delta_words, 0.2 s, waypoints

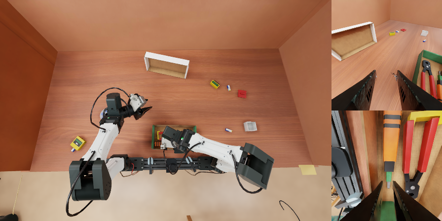R 66 838 64, -7 100 -1, -1 1 100, 21. L -97 732 264, 78 43 46, 51 0 -86, 44. Camera 878, 0 95 30, 100 0 0

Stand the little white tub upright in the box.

R left 6 up 48 away 9 tipaway 1 cw 1 tipleft 2 close 1 L open 1
